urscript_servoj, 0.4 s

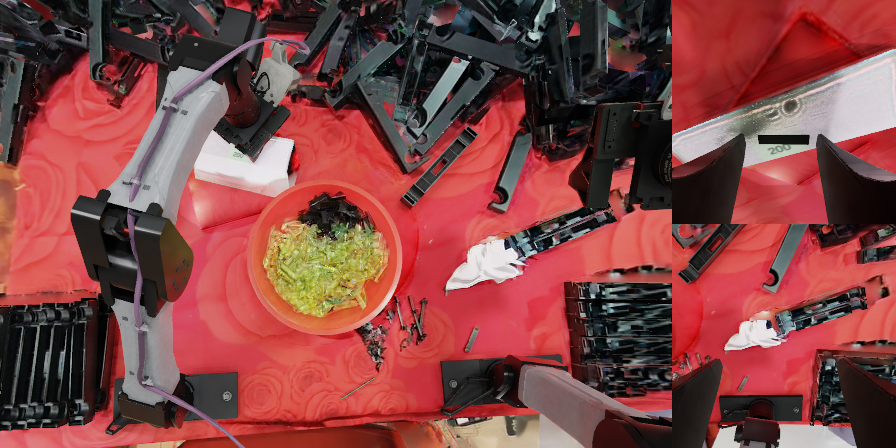R joints -11 84 111 -87 -4 -10, 274 -323 317, 51 -2 -86, 1 -100 3, 87. L joints -18 136 123 -72 2 23, 430 149 55, 6 -6 -100, -66 -75 0, 53. Camera 148 1 784, 18 -1 -98, -5 -100 0
servoj([-0.1850, 1.4704, 1.9459, -1.5156, -0.0747, -0.1760]) # right
rq_move(0) # right
servoj([-0.3128, 2.3743, 2.1437, -1.2605, 0.0364, 0.4009]) # left
rq_move(100) # left

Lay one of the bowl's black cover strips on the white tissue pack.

servoj([-0.3309, 2.3356, 2.2563, -1.3817, 0.0380, 0.4510]) # left
rq_move(109) # left
